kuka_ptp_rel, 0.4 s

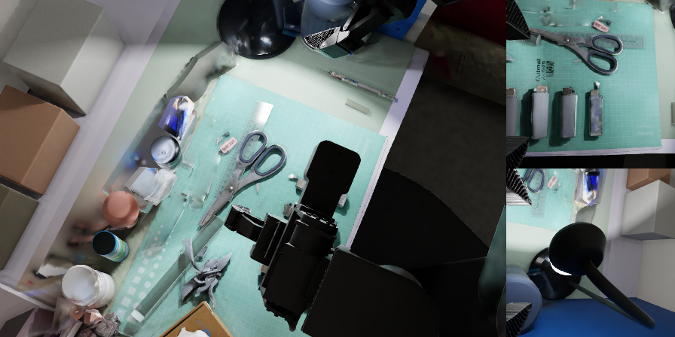R joints 36 -11 -7 -159 -15 82 -3, 272 -243 200, 57 4 -82, 12 -99 4, 105. L joints 4 29 -63 -128 -73 67 -75, 196 46 107, 12 -22 -97, -99 -2 -12, 105. Camera 197 142 878, 9 -21 -97, -91 -40 0

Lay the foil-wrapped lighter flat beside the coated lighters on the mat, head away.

L: PTP_REL {A1 5.64, A2 10.46, A3 11.47, A4 -8.38, A5 13.59, A6 -6.31, A7 8.89}
L: GRIP(105.0)
